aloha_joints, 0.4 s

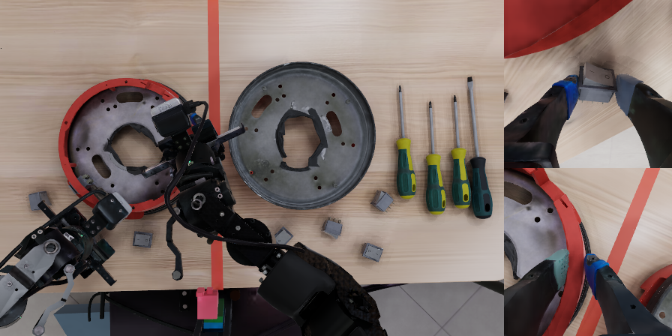R joints 33 2 -61 55 32 -26 -31, 375 40 70, 63 20 -75, 39 -92 8, 13. L joints -24 -50 67 88 -43 -7 60, 183 209 18, -3 4 -100, -76 -65 0, 30. Camera 296 -39 808, 0 -4 -100, -2 -100 4
[-0.422, -0.880, 1.176, 1.530, -0.756, -0.118, 1.049, 0.32, 0.580, 0.033, -1.062, 0.959, 0.563, -0.451, -0.547, 0.14]

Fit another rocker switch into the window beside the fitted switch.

[-0.312, -1.170, 1.065, 1.874, -0.828, 0.117, 0.887, 0.00, 0.586, 0.028, -1.070, 0.951, 0.565, -0.454, -0.592, 0.00]
